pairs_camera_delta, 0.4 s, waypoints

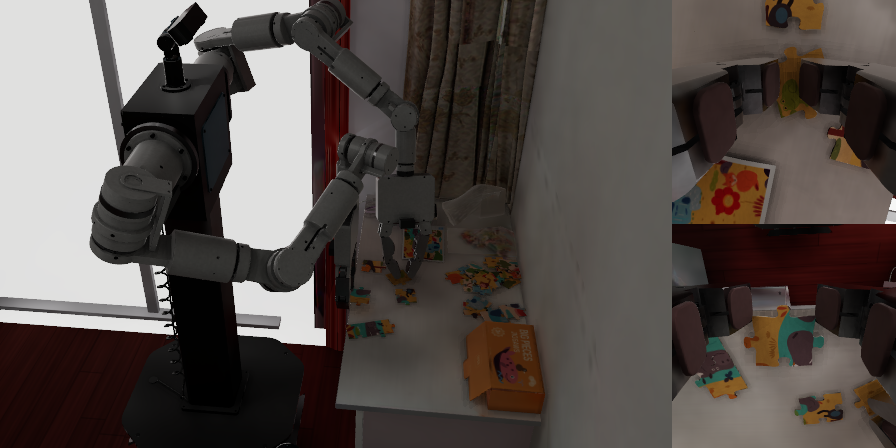R 26 191 1951, 0 82 57, 19 -56 81, 53. L 190 141 2045, 2 97 26, -100 4 -6, 28. Camera 1284, 0 -83 -56

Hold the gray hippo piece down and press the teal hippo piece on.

R: position x=+6 y=+3 z=-11 rotation rx=-1.0 ry=+12.6 rz=+8.5 grip=-1 | L: position x=+0 y=+0 z=+0 rotation rx=+0.4 ry=-0.2 rz=+0.7 grip=-1
